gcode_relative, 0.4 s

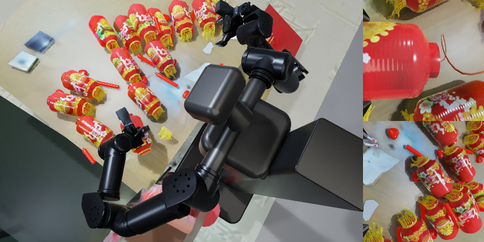R 257 -419 278, 52 25 -82, 41 -91 -2, 107. L 359 146 104, 23 -13 -96, -51 -86 0, 101. Camera 51 227 1276, 13 -21 -97, -86 -52 0

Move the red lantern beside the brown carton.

T2 G91 G1 X5.9 Y5.6 Z-35.5 A-0.1 B-0.1 C0.2 S76.9
